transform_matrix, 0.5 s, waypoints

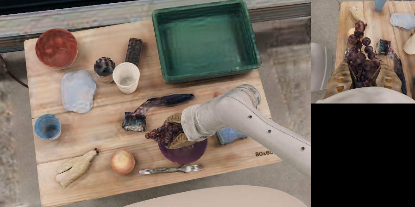R 425 -70 159, 6 62 -78, 100 -8 2, 70. Camera 157 31 1332, 30 -7 -95, -22 -97 0
matrix: 0.051 0.997 0.064 0.425 0.779 -0.080 0.622 -0.070 0.625 0.018 -0.780 0.159; gripper: 0.070

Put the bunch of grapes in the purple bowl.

matrix: 0.055 0.997 0.059 0.425 0.773 -0.080 0.629 -0.072 0.632 0.011 -0.775 0.115; gripper: 0.030
